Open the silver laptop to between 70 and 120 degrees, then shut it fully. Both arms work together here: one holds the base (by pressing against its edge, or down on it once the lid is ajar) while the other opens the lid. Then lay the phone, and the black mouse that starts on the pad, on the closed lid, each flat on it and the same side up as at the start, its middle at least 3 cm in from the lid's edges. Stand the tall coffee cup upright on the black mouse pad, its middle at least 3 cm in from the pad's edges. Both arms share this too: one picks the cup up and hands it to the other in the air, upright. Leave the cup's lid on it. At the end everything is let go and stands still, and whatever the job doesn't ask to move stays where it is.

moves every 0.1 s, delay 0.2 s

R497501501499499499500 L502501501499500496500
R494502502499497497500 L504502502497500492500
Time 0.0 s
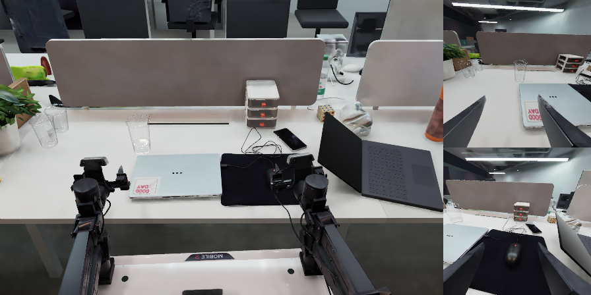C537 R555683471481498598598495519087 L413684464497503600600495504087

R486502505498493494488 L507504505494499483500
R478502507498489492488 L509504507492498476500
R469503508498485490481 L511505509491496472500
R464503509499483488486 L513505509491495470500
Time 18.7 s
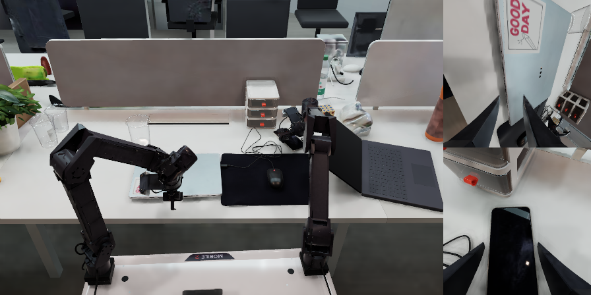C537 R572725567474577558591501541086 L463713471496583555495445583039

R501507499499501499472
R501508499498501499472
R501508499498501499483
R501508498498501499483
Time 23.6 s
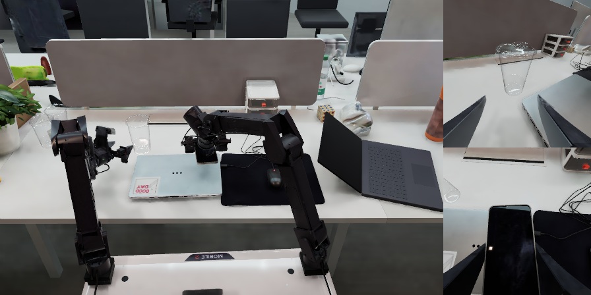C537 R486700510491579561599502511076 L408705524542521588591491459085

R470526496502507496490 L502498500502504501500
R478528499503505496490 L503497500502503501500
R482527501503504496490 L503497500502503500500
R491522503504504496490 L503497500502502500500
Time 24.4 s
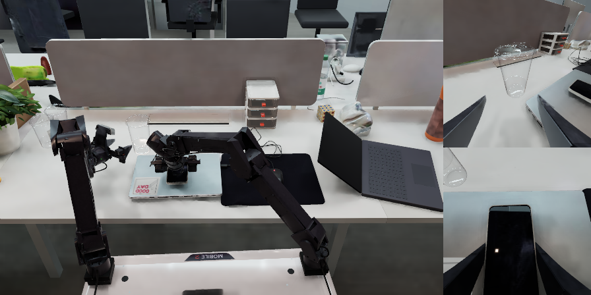C537 R461719505497580560600501504076 L408705526547519586588498452085

R505501505504502497490
R507501504503502497514
R507501503503502497511
R507501503503502497509
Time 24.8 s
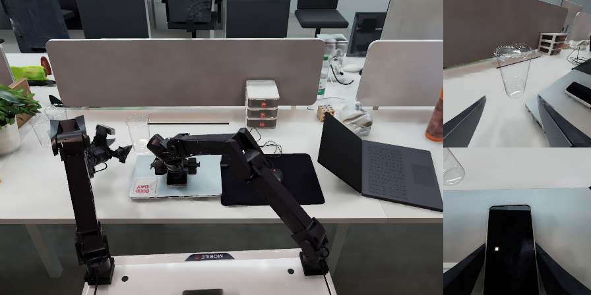C537 R460721505496579561600502504076 L408705526548519586588498452085

R507501502502502496500
R505501501501502497500
R504501500
R503503499
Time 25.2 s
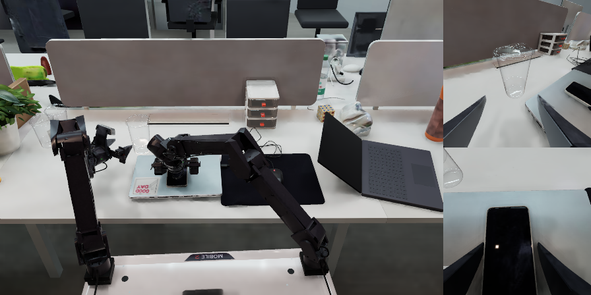C537 R461720506498578563600500503086 L408705526548519586588498452085

R502504499
R502503499
R501503499
R501503499
hold
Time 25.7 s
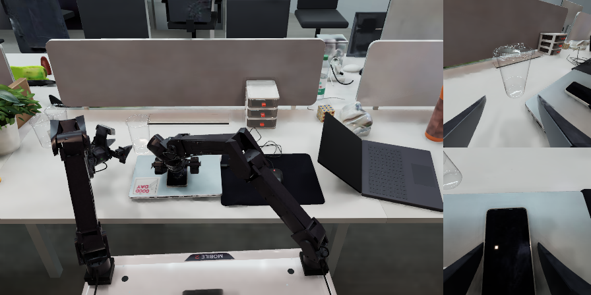C537 R462720506499577563600499502086 L408705526548519586588498452085

hold
hold
R499487500
R500474499
R503467498
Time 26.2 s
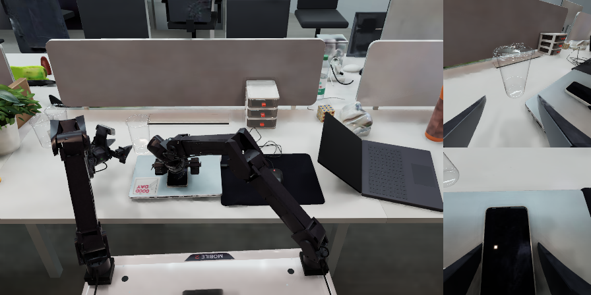C537 R462721506500578563600499502086 L408705526548519586588498452085

R506465497
R525469498
R543476498
R553481500
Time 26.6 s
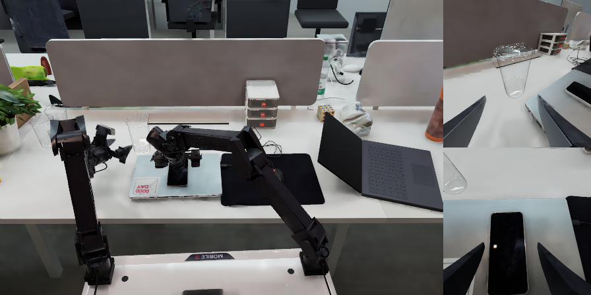C537 R465711504501578562600497502086 L408705526548519586588498452085

R553483501502499503500
R552486499502498503500
R551489498501498503500
R552493498501498503500
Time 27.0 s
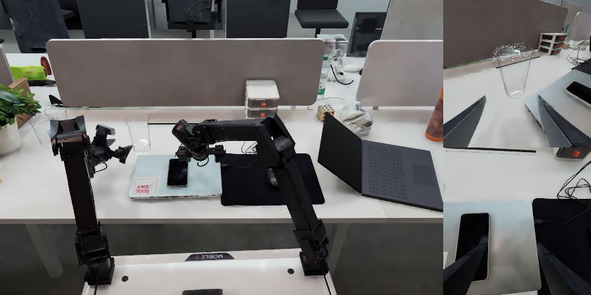C537 R487705503503578563600496500086 L408705526548519586588498452085

R552497497501498503500
R552500496501498503500
R552501496501498503500
R552502496501498503500
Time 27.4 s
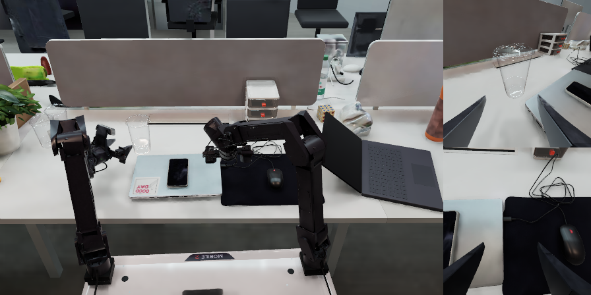C537 R511704501503578562600497500086 L408705526548519586588498452085

R552502497501497502500
R550505499502497502500
R548508500502497502500
R539509502502497502500
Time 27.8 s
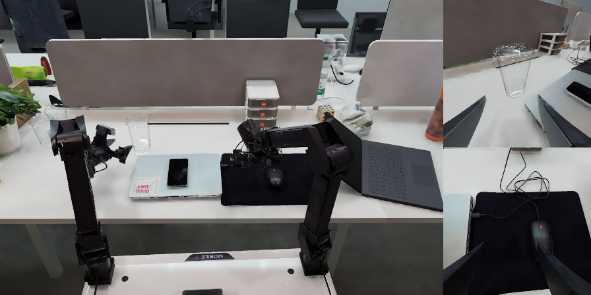C537 R534706499503578562600498498086 L408705526548519586588498452085

R531507504502496502500
R518504504502496502500
R510501504502497502500
R501498503502497502500
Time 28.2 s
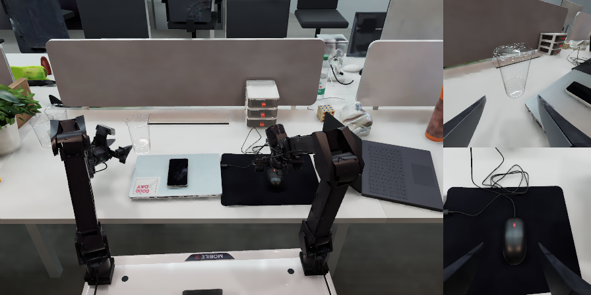C537 R549710498502579562600498498086 L408705526548519586588498452085

R498497503502497502500
R496497503502498502500
R496497503
R497497503
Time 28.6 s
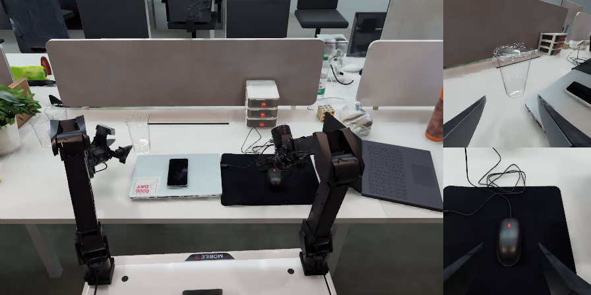C537 R553711498501578562600498500086 L408705526548519586588498452085

R496498502
R497498502
R498499501
hold
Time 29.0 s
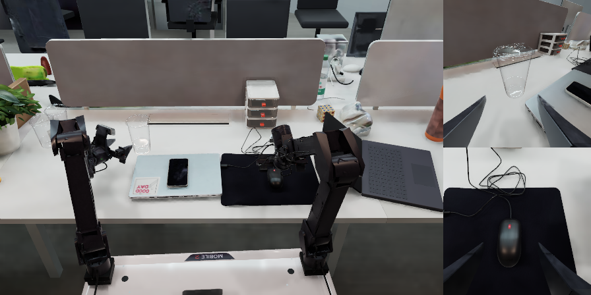C537 R553711499501578563600499500086 L408705526548519586588498452085

hold
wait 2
R497513503
R494526507500501500500
R495531506
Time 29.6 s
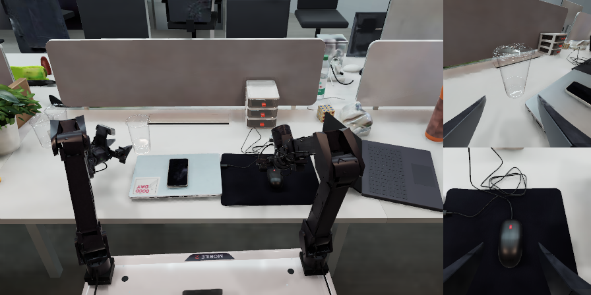C537 R552711499500577563600500501086 L408705526548519586588498452085

R498526505
R501519504
R501515502
R502508501
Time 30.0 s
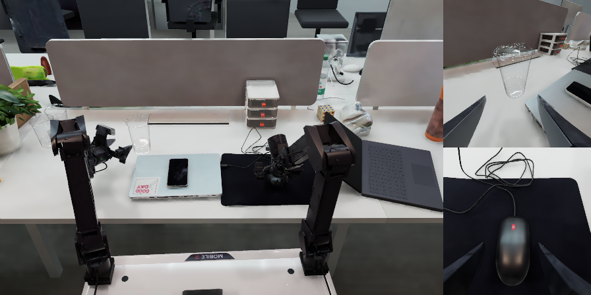C537 R550722500499578563600500501086 L408705526548519586588498452085

R502503501
R502501501500502500460
R502502500500502499460
R502501500500502499471
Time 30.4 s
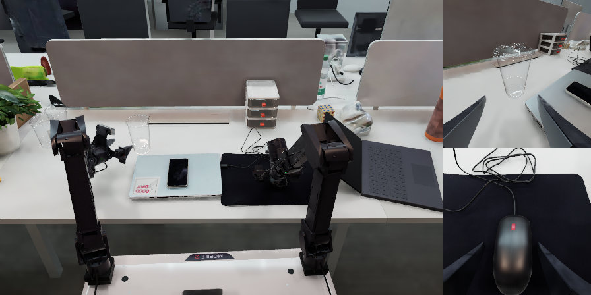C537 R550724501499577563600500501079 L408705526548519586588498452085

R501501500499501500488
R501501500499501500488
R501501500499500500489
R501490499
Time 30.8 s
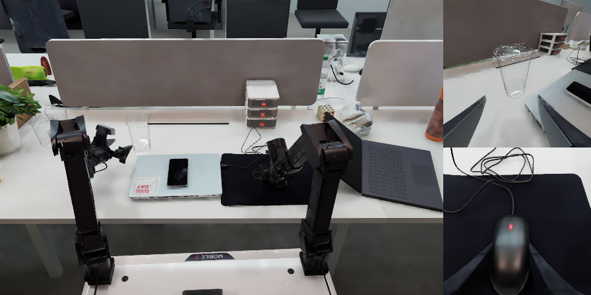C537 R550724501500577564600500500055 L408705526548519586588498452085

R501478499
R500469500
R499468501
R500481500
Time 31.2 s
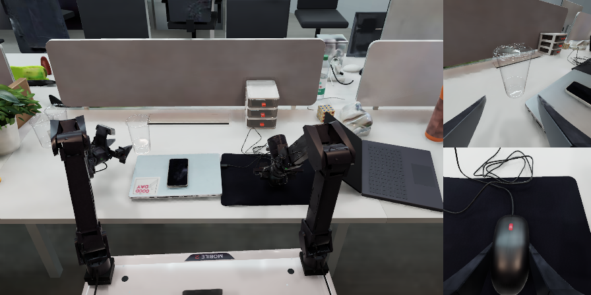C537 R550720501500578562600500500055 L408705526548519586588498452085

R500492499
R500498500
R500496502
R499496502
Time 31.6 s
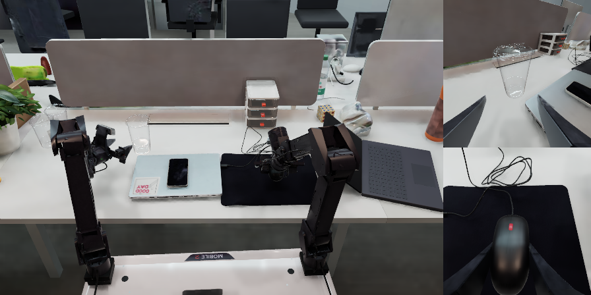C537 R550714500500579562600500500055 L408705526548519586588498452085

R500496502
R500496502
R500497502
R500498501
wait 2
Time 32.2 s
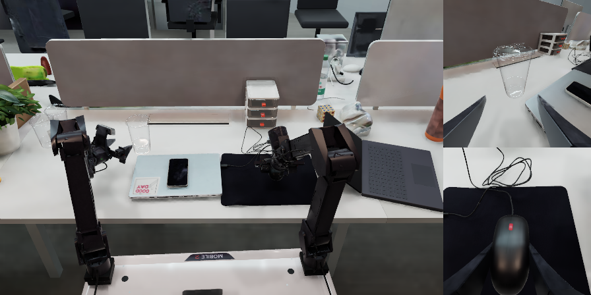C537 R550714501500578562600500500055 L408705526548519586588498452085

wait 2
R492493502501499500490 L502501504
R485486503501497500490 L504501507
R471475504500493500490 L507502513
R462469504499491500490 L510502518
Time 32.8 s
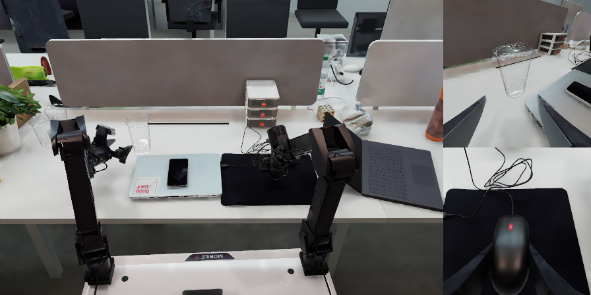C537 R549712501499577563600500501055 L408706526548519586587498452085

R454473503498487500490 L511504520
R452481502497484499490 L511504520
R449491500496480499490 L510504519
R445495499496477499490 L509504519
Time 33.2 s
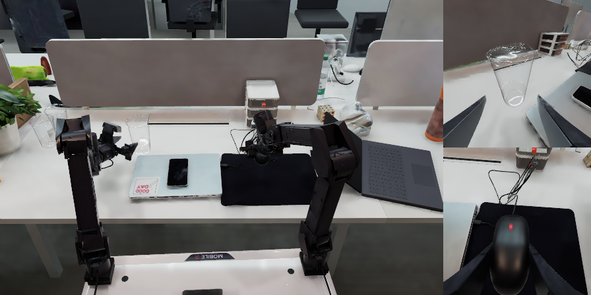C537 R534698505492575565599499513055 L413707532549518585587499451085

R445502497496473499490 L508502517
R449506495497471499490 L507502515
R453509493497468499490 L506501515
R454510491498466499490 L506501515
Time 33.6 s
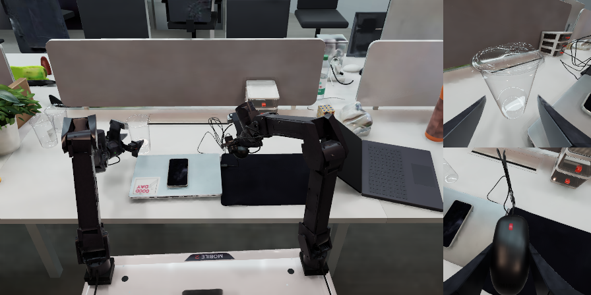C537 R514695507473576559591499542055 L417708539549518585587499451085

R451514489498469499490 L507500515
R445516487498472500490 L507500515
R449519488498484501490 L505500512
R457520492498494502490 L503501509
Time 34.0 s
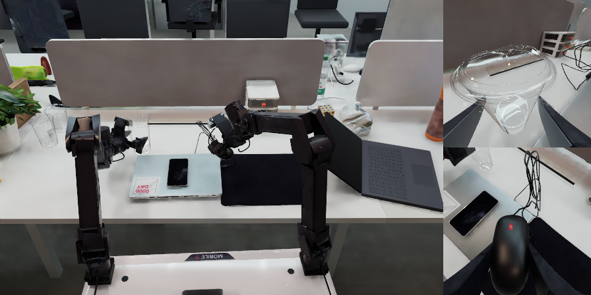C537 R500697507458577547573498568055 L419708544548518585587499451085

R476517504500511503490 L501501505
R491511514501524504490 L500500503
R498509518502531504490
R501513517501533503490
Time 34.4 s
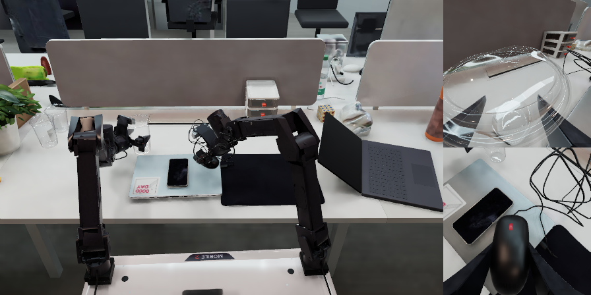C537 R487707505459580544572498570055 L421708547548519586587499451085

R503514516500534503490
R505513517501534503490
R505516515500530501490
R505519513499526500490
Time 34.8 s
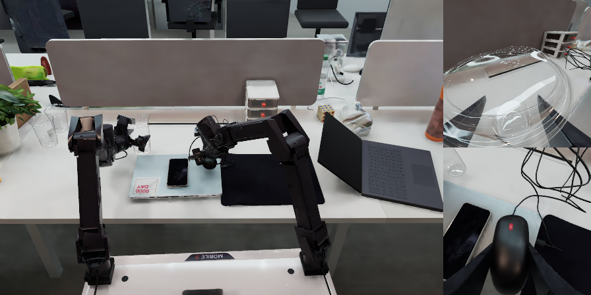C537 R488711511476578558592499540055 L421708547548519586587499451085

R504520507499516500490
R504519502500509499490
R502511500500504499490
R502506500
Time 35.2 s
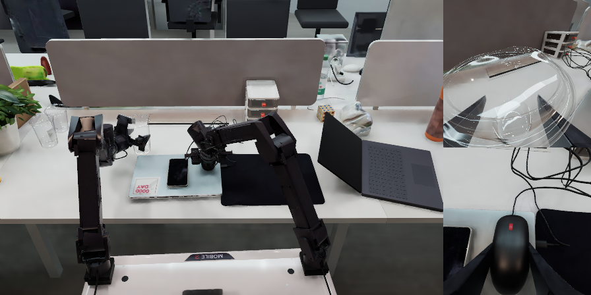C537 R489717517494578563600500509055 L421708547548519586588499452085

R502503500
R502503499
R502503499
R502503499
R502503499
R501502499
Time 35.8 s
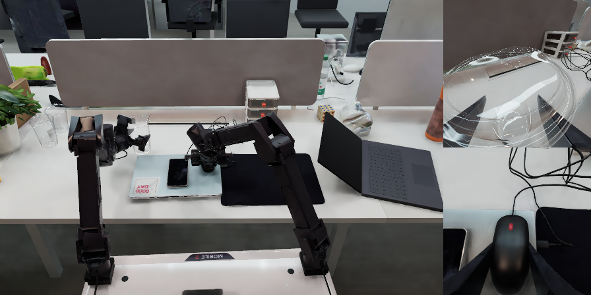C537 R489719517496577563600500507055 L421708547548519586588499452085

R501502499
R501502499
hold
hold
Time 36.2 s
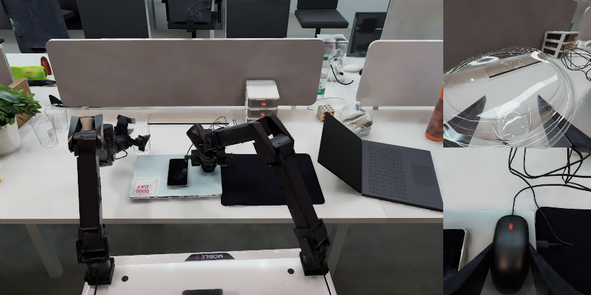C537 R489719517496577563600499506055 L421708547548519586588499452085

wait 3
R501501499499500500524 L500500500500500500480
R501501499499500500524 L500500500500500500480
R500500500500500500516 L499500500500500500489
L499500500500500500489
R499499501 L500500500500500500489
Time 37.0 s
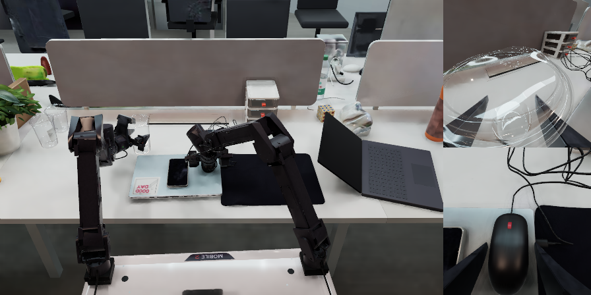C537 R489720517497578563600499506077 L421708547548519586587499451078

hold
hold
R499485500 L499490499
R499473499 L498480498
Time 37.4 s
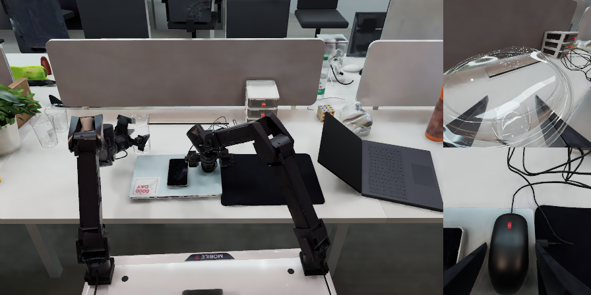C537 R489720517497578563600499506078 L421708547548519586587498451078

R500465498501498501508 L497469495
R501464496502496502508 L496458493
R505475493506489505505 L501454488504502501490
R508483491509482508500 L506456483503503501490
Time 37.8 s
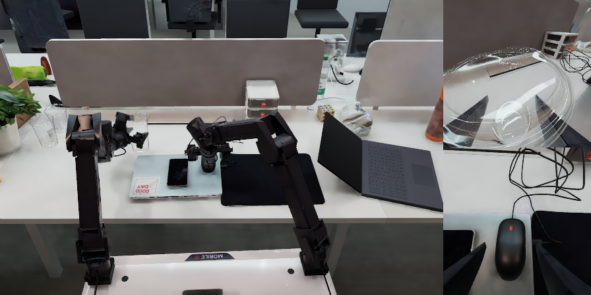C537 R489711517496577564600500507083 L420703546547522586588496452078

R507485494513477511500 L526468478502506500490
R505481496516475513500 L543478474503508500490
R503480495517473514500 L555486472503510500490
R502480494517473514500 L557485472503510500490
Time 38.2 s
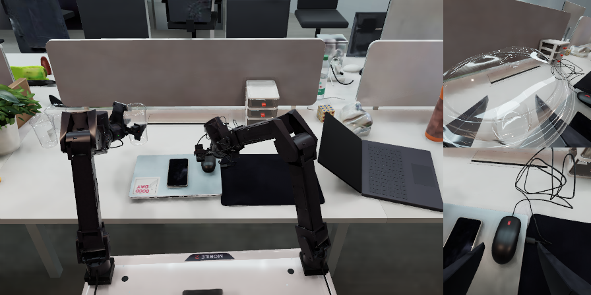C537 R495707513475569568596507528086 L424692540549521584587497450078

R503480493517473514500 L555482473505509501490
R503479492517472513500 L553482474505508500490
R504479490518472513500 L554484473505508500490
R505480488518472513500 L554484473505508500490
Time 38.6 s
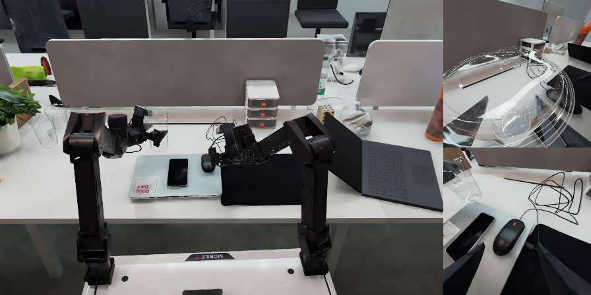C537 R499703510444550566581515557086 L446690528560523577580496440078

R505480487518472513500 L554483473505508499490
R505482487517472513500 L552483474504507499490
R505486486515474512500 L546484477504506499490
R506487486514476511500 L540486480504506499490
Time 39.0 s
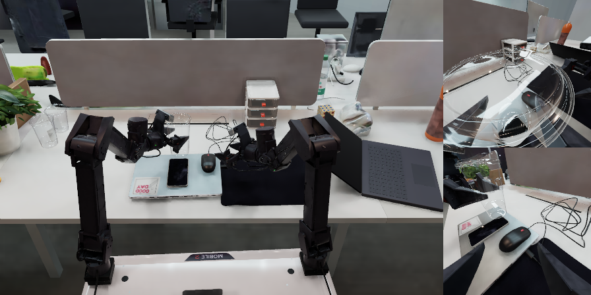C537 R503698507419527551556513582086 L467689518568523570572497431078

R505488487512481509500 L531489484503505499490
R503489489511484507500 L525489487503503498490
R501491492508488505500 L517488491503502498490
R501494494505492503500 L511488495504501498490
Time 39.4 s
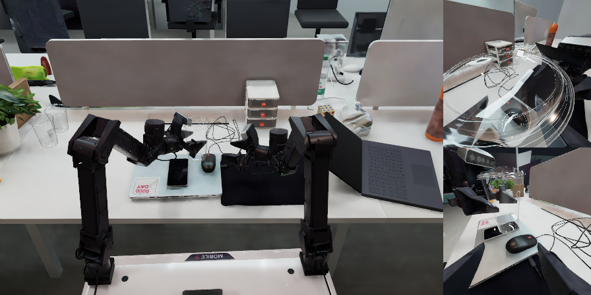C537 R506695504406510532533506594086 L482687510573523565567498426078

R500496495502495502500 L505487498504501498490
R500498497501497501500 L502487500504500498490
R499499497 L501488500504500498490
R499499498 L501488500504500498490
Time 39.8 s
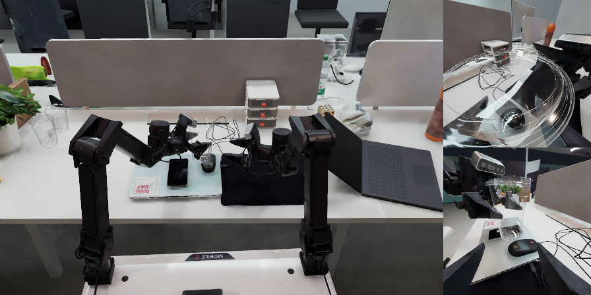C537 R506693503403505525525502597086 L486688508574523564566497425078

R499499498 L501487500504501498490
R499499498 L501487500504501498490
L502490499503501499490
L502494499
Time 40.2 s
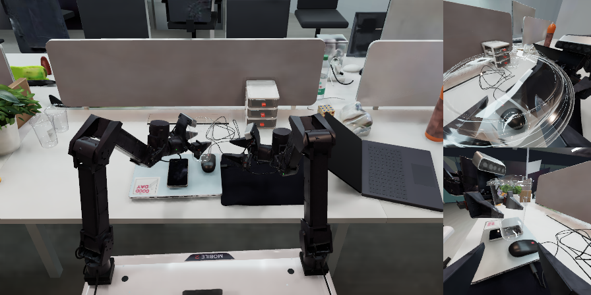C537 R506693503403505524524501597086 L486687508573522564566498425078

L501497500
L501498500
L501498500
hold
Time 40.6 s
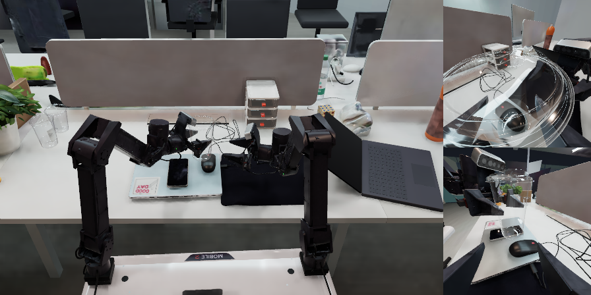C537 R506693502403504524524501597086 L486685508574520564566498425078

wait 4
R496500501
R491500501
R483500503
R478499506
R476499507
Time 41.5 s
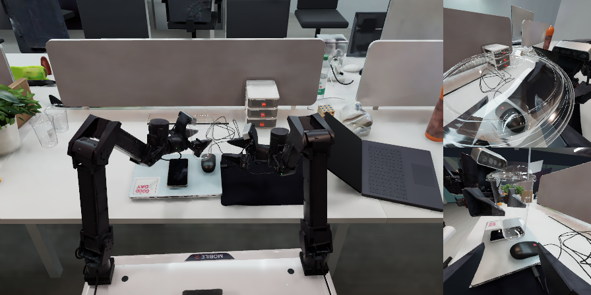C537 R503693502403504522522501597086 L486685508574520564566499425078

R477501507
R479502506
R482502506
R485502507
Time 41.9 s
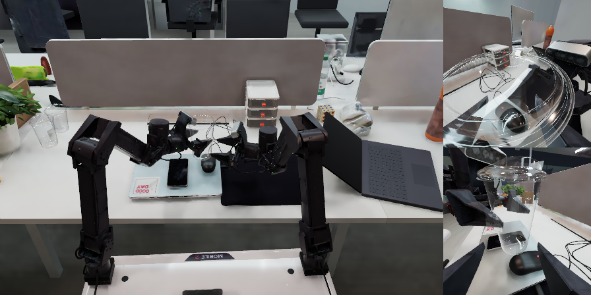C537 R494692504403504522522500598086 L486685508574520564566499425078

R485502507
R485501506
R485501506
R488502506
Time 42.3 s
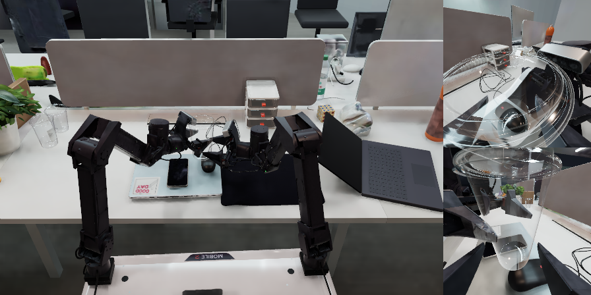C537 R488692505403504522522500597086 L486685508574520564566499425078

R492502505
R496502503
R499501502
R501501502499501500474
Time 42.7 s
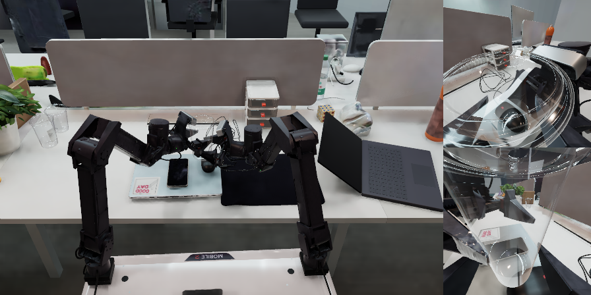C537 R483692506403504522522501597086 L486685508574520564566499425078

R501501502499501500474
R500501501500501500486
R500501500500500500488
R500501500500500500488
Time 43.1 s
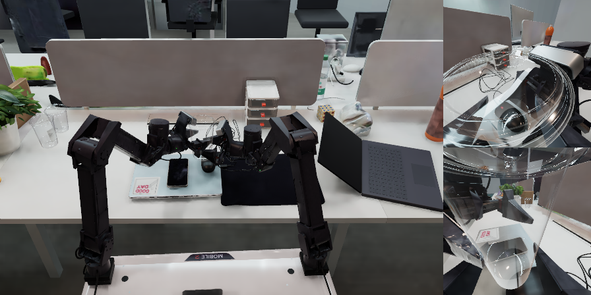C537 R483692507403504523524501597072 L486685508574520564565498424078

R500501500500500500488
L499499501500499500514
L499499501500500499509
L499500501500500500507
R500496501 L500506498
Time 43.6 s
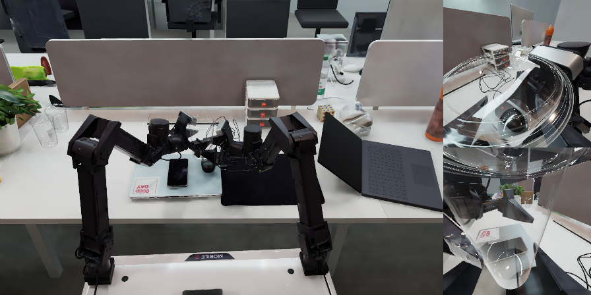C537 R483693507403504523523501597072 L486685508574520564566499424079

R500495501 L500508498
R500495501 L499507499
R500495501 L493505493
R500496501 L486504487
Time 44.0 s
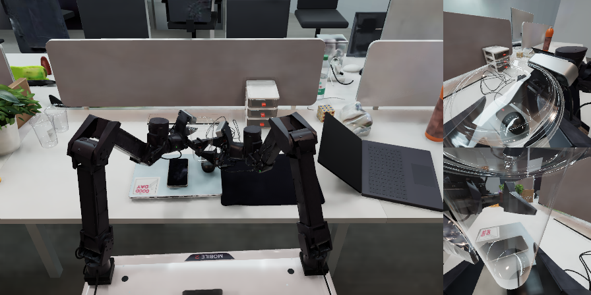C537 R483694507403505523523503597072 L486683509574519564566499425085

R500497500 L479500482
R500498500 L476499480
R508499497 L474498476
R515500494 L471497473
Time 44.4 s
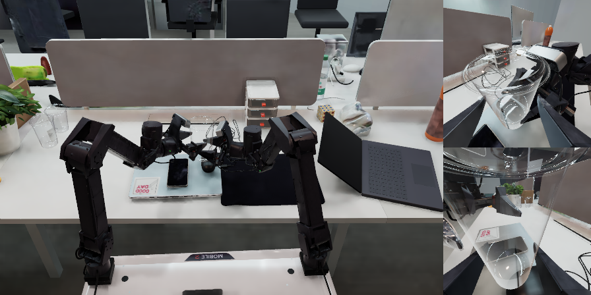C537 R483693507403505523523502597072 L480684503574520564566498425085

R528503489 L468496469
R537505486 L466498466
R539509484500501500490 L468499467
R538512484500502500490 L470500469
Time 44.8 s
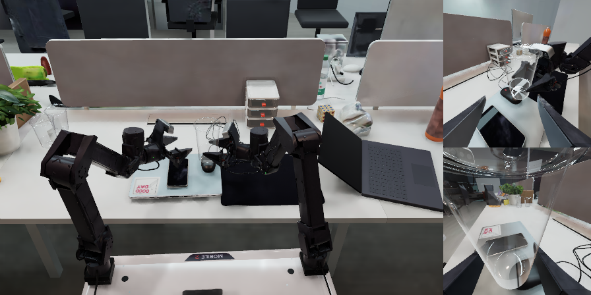C537 R490694504403504524524502597072 L468682492574519565566499425085

R535518484500504500490 L476501475
R534521485501506500490 L482502479
R532524486501506500490 L489503485
R532527487500506500490 L493503490
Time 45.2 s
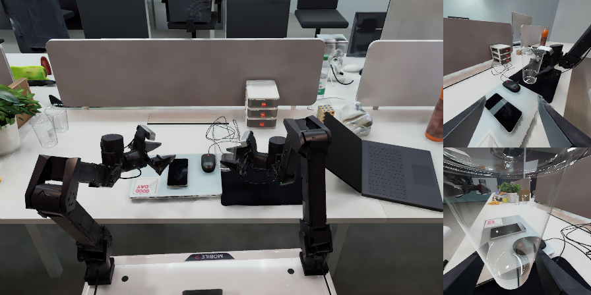C537 R505699498404504529529502596072 L457680481574518565566499425085

R523528490499505500490 L496504495
R514528493500503500490 L499504498
R506524496 L500503499
R503521497 L500503499
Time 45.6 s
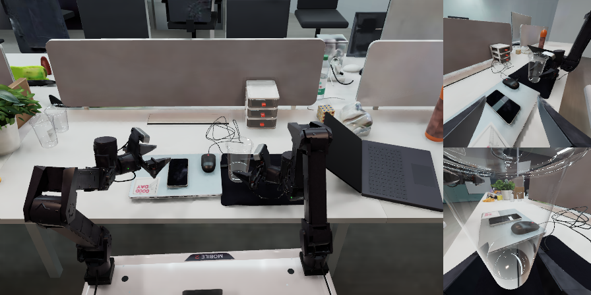C537 R515708495407504536536501593072 L454680478574518564566499424085

R501518498 L500503500
R501517498 L500503500
R501511497 L500502500
R501506497
